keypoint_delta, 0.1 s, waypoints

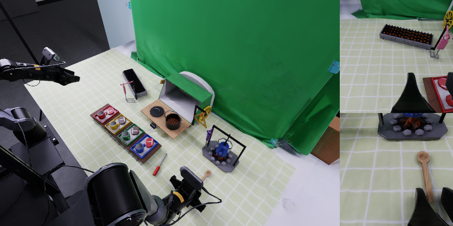R 102 680 239, 57 60 56, 70 0 -71, 26. L -415 483 637, 59 56 58, 70 0 -71, 44. Camera 698, 0 75 66, 100 0 0

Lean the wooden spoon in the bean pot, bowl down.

R503510503503494502503494502 L500501503503503492498503500
